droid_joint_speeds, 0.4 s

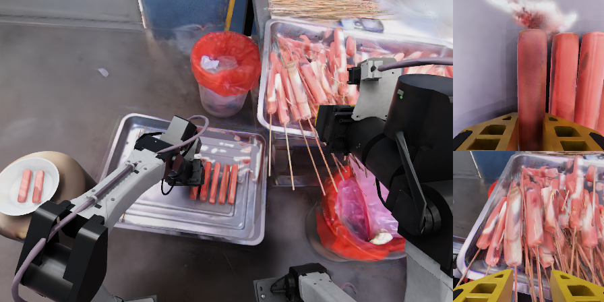R joints 0 65 109 -76 3 2, 247 -238 636, 86 -5 -52, -6 -100 0, 27. L joints -30 101 72 -44 14 -20, 311 3 272, 12 -34 -93, -23 -92 31, 14. Camera -3 4 996, 47 -12 -87, -14 -99 6

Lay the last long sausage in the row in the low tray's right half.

[0.00, 0.00, 0.00, 0.00, 0.00, 0.00, 0.71, 0.00, 0.00, 0.01, -0.01, 0.00, 0.01, 0.69]
